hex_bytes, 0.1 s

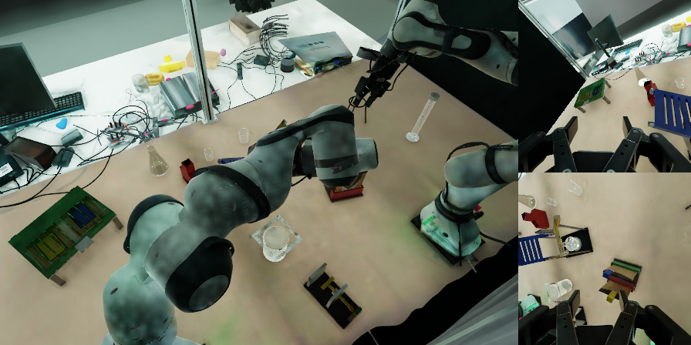R 364 777 888, -36 91 -21, 82 42 40, 61. L -34 742 570, -88 44 19, 42 54 73, 70. Camera 1154, 0 80 60, 100 0 0

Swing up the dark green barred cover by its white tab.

8008008008008008004D58207C285C7FE7E0807364
